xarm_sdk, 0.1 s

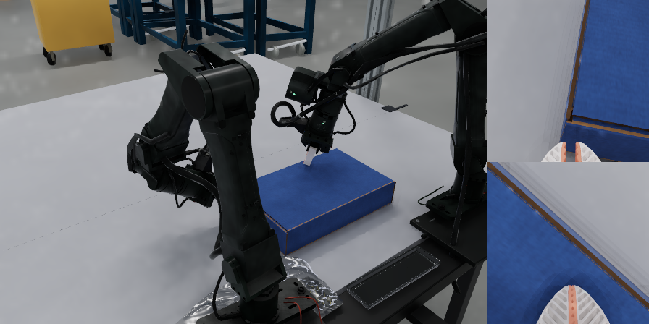R 276 -55 79, 19 15 -97, 67 -74 1, 0. L 296 169 65, 6 -84 -55, -98 -15 12, 6. Camera -404 589 625, 71 -48 -51, -56 -83 0
right.set_servo_cartesian([276.0, -55.4, 78.6, 179.2, -13.9, 42.6])
right.set_gripper_position(0)
left.set_servo_cartesian([295.9, 169.0, 64.8, 167.1, -56.0, -70.4])
left.set_gripper_position(55)

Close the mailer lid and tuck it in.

right.set_servo_cartesian([275.5, -56.0, 68.0, 178.4, -12.6, 43.3])
left.set_servo_cartesian([301.6, 161.7, 83.5, 173.0, -61.9, -76.8])
left.set_gripper_position(48)
